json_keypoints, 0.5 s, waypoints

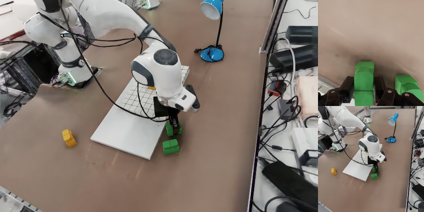R 668 -208 42, 1 0 -100, 52 -86 1, 30. Camera 857 -626 722, -33 57 -75, 92 37 -12
{"arm": {"points": [667.5, -207.8, 162.1, 655.4, -186.8, 41.9, 681.4, -229.9, 42.3]}}

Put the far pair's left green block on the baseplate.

{"arm": {"points": [616.8, -184.8, 253.2, 613.0, -175.9, 133.2, 620.7, -194.4, 133.2]}}
